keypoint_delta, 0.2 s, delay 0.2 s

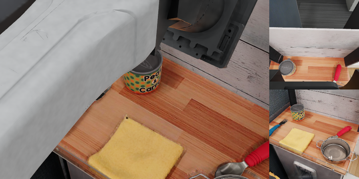R 83 386 373, 41 68 61, 83 -1 -56, 47. Camera 597, 0 78 62, 100 0 0

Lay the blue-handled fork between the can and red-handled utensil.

R398565507489524482493524473
